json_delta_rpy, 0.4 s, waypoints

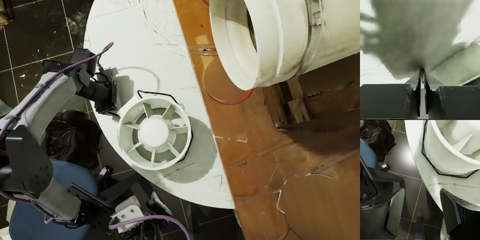R 158 56 191, 41 67 -62, 86 -51 1, 60. L 333 278 53, 9 -43 -90, 57 -72 40, 4. Camera 342 32 761, 10 8 -99, 48 -87 -2

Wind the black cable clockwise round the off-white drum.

{"right": {"position": {"x": -2.0, "y": -7.8, "z": -0.2}, "rotation": {"roll": -1.0, "pitch": 1.2, "yaw": -1.6}}, "left": {"position": {"x": 8.6, "y": 2.8, "z": -0.7}, "rotation": {"roll": 1.2, "pitch": -0.7, "yaw": -0.7}, "grip": 0.00}}
